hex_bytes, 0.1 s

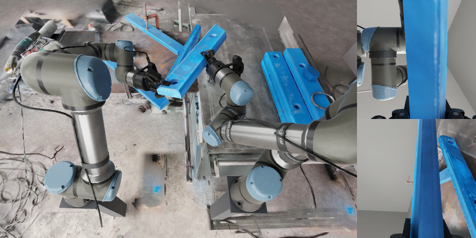R 128 604 699, -32 27 91, 24 95 -20, 35. L -25 596 511, 79 -34 -52, -26 -94 22, 35. Camera 955, 2 85 52, 100 -2 0

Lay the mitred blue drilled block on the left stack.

81C80B7E7800800800FFF7F57F881E7FC8067FAFFA
